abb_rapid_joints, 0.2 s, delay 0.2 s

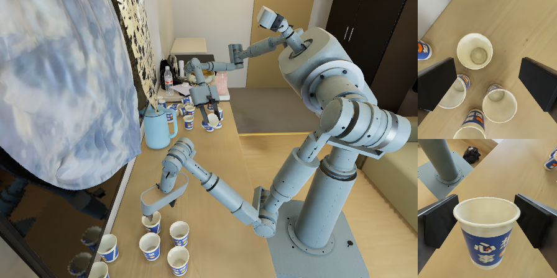R joints 14 56 32 -89 102 92 -89, 394 -151 234, -37 52 -77, 69 71 14, 68. L joints -151 -93 97 -117 -11 112 26, 514 354 138, 29 -23 -93, -63 -77 0, 83. Camera 265 859 813, 12 -82 -57, -99 -14 0
T_ROB_R: MoveAbsJ [13.6,56.2,31.9,-88.9,101.6,92.1,-88.7], vmax, fine, tool0;
T_ROB_R: g_MoveTo 68.4;
T_ROB_L: MoveAbsJ [-150.6,-92.7,97.0,-116.6,-11.4,112.4,26.2], vmax, fine, tool0;
T_ROB_L: g_MoveTo 83.5;

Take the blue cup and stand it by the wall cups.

T_ROB_R: MoveAbsJ [13.5,56.0,32.0,-88.5,101.7,92.1,-89.0], vmax, fine, tool0;
T_ROB_R: g_MoveTo 66.4;
T_ROB_L: MoveAbsJ [-150.7,-93.1,99.4,-116.9,-11.3,111.3,28.0], vmax, fine, tool0;
T_ROB_L: g_MoveTo 83.3;
